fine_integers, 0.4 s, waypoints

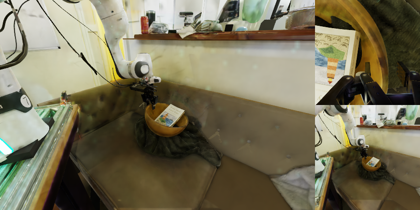R 498 327 176, 6 -12 -99, -48 87 -13, 45. Camera 285 -410 609, 29 83 -48, 94 -34 -2
49794,32691,17637,-7683,30095,-2000,4544

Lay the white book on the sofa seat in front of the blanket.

49670,32659,23585,-7757,30026,-1704,4516
